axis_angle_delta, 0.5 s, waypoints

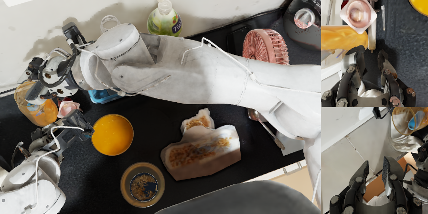R 528 178 250, 32 82 -48, -56 -25 -79, 25. L 480 196 51, 66 -9 -75, -74 -30 -61, 22. Camera 178 15 896, 31 -11 -94, -34 -94 0

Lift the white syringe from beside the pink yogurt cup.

right position: -0.1 -0.1 0.1; rotation: -0.38 -0.51 0.77 0.7; gripper: 2.5
left position: 2.3 0.1 -3.1; gripper: 2.3
